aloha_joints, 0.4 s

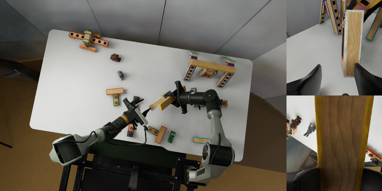R joints 2 110 -69 54 65 26, 347 -125 178, -3 75 -66, -80 -42 -43, 31. L joints -56 103 -36 -19 -39 10, 292 -20 152, 68 -58 -44, -66 -76 -1, 49. Camera 210 -23 1295, 11 2 -99, 18 -98 0
[-0.974, 1.791, -0.622, -0.337, -0.678, 0.175, 0.50, 0.035, 1.921, -1.212, 0.941, 1.140, 0.446, 0.31]

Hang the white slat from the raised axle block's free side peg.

[-1.022, 1.664, -0.639, -0.430, -0.529, 0.282, 0.50, -0.007, 1.838, -1.168, 0.614, 1.100, 0.344, 0.00]
